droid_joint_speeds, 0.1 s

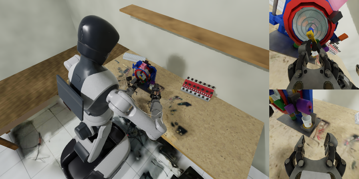R joints -56 -35 26 -87 -37 -1 -11, 495 -189 91, 77 55 -32, 58 -82 0, 69. L joints 74 -96 -39 -69 25 24 54, 479 1 152, 99 10 3, 5 -72 69, 16. Camera -269 -590 1164, 47 43 -77, 67 -74 0

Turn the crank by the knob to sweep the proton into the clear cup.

[0.00, 0.00, 0.00, 0.00, 0.00, 0.00, 0.00, 0.42, 0.03, 0.07, -0.02, 0.03, -0.02, -0.11, 0.00, 0.92]
